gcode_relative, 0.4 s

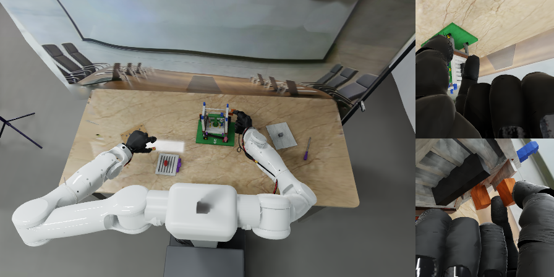R 592 -131 197, 78 46 43, -49 2 87, 19, tips 10 -131 186, 12 -159 186, -3 -130 114, 11 -124 105, 25 -126 96. L 350 269 240, 8 -45 -89, 97 -17 17, 26, tips -15 140 200, -14 163 188, -25 138 99, -4 131 97, 12 130 94. Camera -166 -34 1308, 47 3 -88, 5 -100 -1

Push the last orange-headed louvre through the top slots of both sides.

T1 G91 G1 X-1.4 Y0.6 Z0.5 A0.0 B0.0 C0.0 S21.9
T1 M100 (index) -0.6 -1.3 0.8
T2 G91 G1 X0.0 Y0.0 Z0.0 A0.0 B0.0 C0.0 S27.0
